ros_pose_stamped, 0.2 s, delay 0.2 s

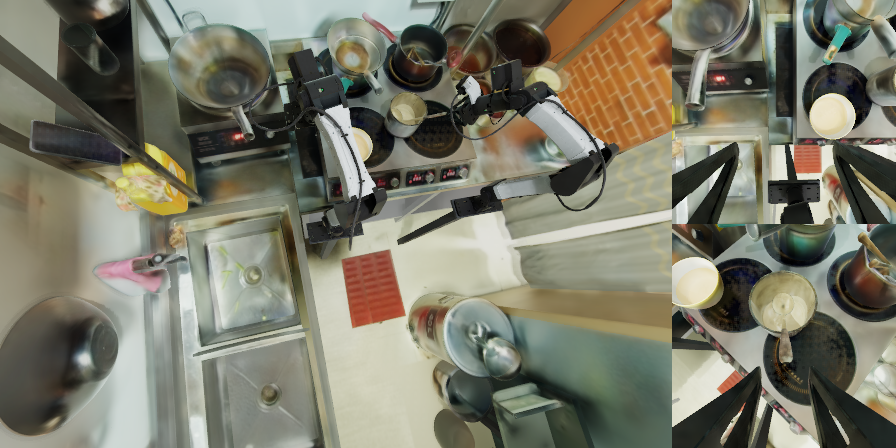R 304 -163 554, 44 38 -81, 67 -75 0, 50. L 274 345 644, 44 -2 -90, 1 -100 2, 98. Camera -185 423 1288, 21 -13 -97, -19 -98 9
right_pose: {position: {x: 0.3044, y: -0.1630, z: 0.5536}, orientation: {x: -0.890, y: -0.340, z: -0.285, w: 0.106}}
right_gripper: {position: 0.0504}
left_pose: {position: {x: 0.2744, y: 0.3448, z: 0.6436}, orientation: {x: 0.974, y: 0.008, z: 0.226, w: 0.011}}
left_gripper: {position: 0.0982}

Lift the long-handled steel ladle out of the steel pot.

right_pose: {position: {x: 0.3213, y: -0.1474, z: 0.5236}, orientation: {x: -0.890, y: -0.341, z: -0.284, w: 0.107}}
right_gripper: {position: 0.0496}
